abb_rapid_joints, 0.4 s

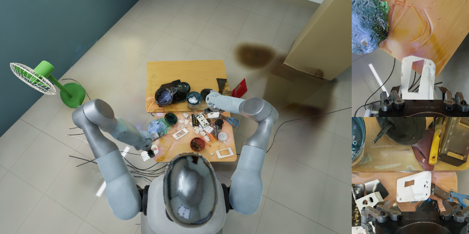R joints 38 67 -115 72 156 -30 36, 572 -258 91, 13 -18 -98, 0 -98 18, 102. L joints -55 -66 135 -118 -110 19 -14, 295 206 94, 0 0 -100, -84 -54 0, 66. Camera 4 32 1358, 40 -1 -92, -2 -100 0
T_ROB_R: MoveAbsJ [38.4,67.5,-114.7,71.6,156.3,-29.6,36.0], vmax, fine, tool0;
T_ROB_R: g_MoveTo 102.5;
T_ROB_L: MoveAbsJ [-54.8,-66.4,134.8,-118.2,-110.1,19.4,-14.4], vmax, fine, tool0;
T_ROB_L: g_MoveTo 66.0;

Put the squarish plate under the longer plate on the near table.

T_ROB_R: MoveAbsJ [36.6,66.2,-112.3,69.9,157.7,-29.0,38.3], vmax, fine, tool0;
T_ROB_L: g_MoveTo 52.7;
